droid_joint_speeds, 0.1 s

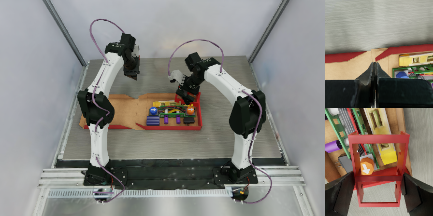R joints 24 115 105 -63 -17 -46, 380 -104 122, 11 37 -92, 95 -30 0, 71. L joints -15 128 132 -68 0 -11, 485 174 164, 42 -12 -90, -8 -99 9, 0. Camera -112 24 853, 50 1 -87, -1 -100 -2

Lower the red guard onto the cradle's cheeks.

[0.21, 0.06, 0.02, 0.00, -0.05, -0.19, 0.68, -0.01, -0.03, -0.05, 0.03, -0.01, -0.01, 1.00]
